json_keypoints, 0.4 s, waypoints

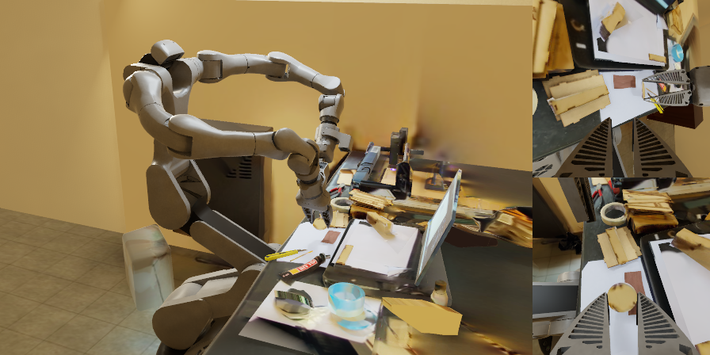R 562 -68 68, 2 55 -84, 99 -12 -5, 47. L 517 84 121, 6 -65 -75, -10 -76 65, 33. Camera 958 -1669 818, -32 88 -34, 94 34 0
{"right": {"points": [559.2, -134.0, 168.1, 528.8, -63.8, 69.7, 595.2, -72.2, 66.1]}, "left": {"points": [510.6, 162.9, 211.1, 514.5, 64.3, 137.8, 520.1, 104.6, 103.3]}}

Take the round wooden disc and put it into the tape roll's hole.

{"right": {"points": [543.0, -124.0, 153.1, 508.5, -33.3, 77.4, 563.6, -29.4, 77.0]}, "left": {"points": [522.3, 112.8, 202.4, 531.2, 12.2, 132.4, 528.4, 51.0, 96.4]}}
